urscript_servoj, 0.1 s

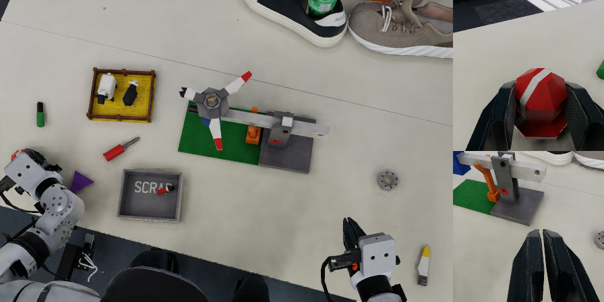R joints 52 -71 -37 -32 72 9 18, 247 -226 149, 83 43 -36, 45 -89 -1, 3. L joints 4 59 -28 0 -72 -29 68, 221 408 28, 43 84 -31, 89 -45 1, 36. Camera 79 -60 947, 28 8 -96, 27 -96 0
servoj([0.9008, -1.2354, -0.6545, -0.5610, 1.2552, 0.1580, 0.3091]) # right
rq_move(245) # right
servoj([0.0681, 1.0362, -0.4813, 0.0067, -1.2644, -0.5010, 1.1784]) # left
rq_move(143) # left

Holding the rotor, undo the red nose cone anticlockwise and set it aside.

rq_move(246) # right
servoj([0.0772, 1.0331, -0.4924, 0.0054, -1.2594, -0.5029, 1.1769]) # left
rq_move(178) # left
